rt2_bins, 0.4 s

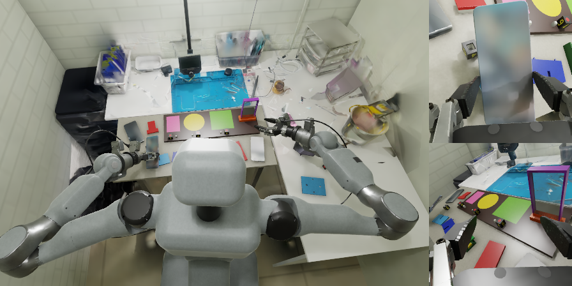R 484 -213 185, 52 77 -36, 72 -62 -30, 87. L 345 300 70, 54 -30 -79, -2 -94 35, 70. Camera -187 -14 1140, 50 1 -87, 4 -100 1

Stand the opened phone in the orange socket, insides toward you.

0 97 184 116 175 123 194 36 145 49 142 94 81 69 182
